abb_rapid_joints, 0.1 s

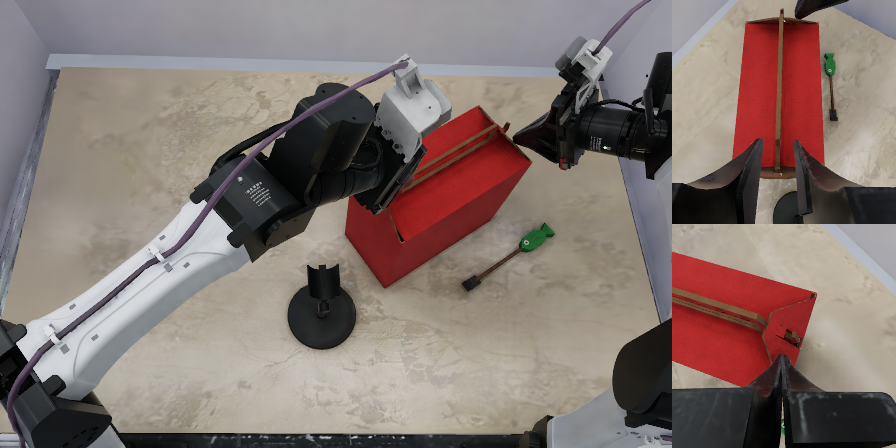R joints -15 101 95 -49 -56 -46, 438 -276 244, 52 73 -45, 80 -60 -4, 0. L joints -48 103 106 -30 6 4, 345 -88 300, 52 -73 -45, -82 -57 0, 26. Camera 13 10 862, 41 -3 -91, 0 -100 3
T_ROB_R: MoveAbsJ [-14.7,100.6,95.5,-48.7,-56.1,-45.6], vmax, fine, tool0;
T_ROB_R: g_MoveTo 0.0;
T_ROB_L: MoveAbsJ [-47.5,103.0,105.7,-29.7,6.4,3.6], vmax, fine, tool0;
T_ROB_L: g_MoveTo 25.9;

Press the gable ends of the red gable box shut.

T_ROB_R: MoveAbsJ [-15.7,102.0,97.0,-49.0,-57.3,-47.2], vmax, fine, tool0;
T_ROB_L: MoveAbsJ [-45.8,93.9,95.2,-30.2,8.8,4.5], vmax, fine, tool0;
T_ROB_L: g_MoveTo 26.3;
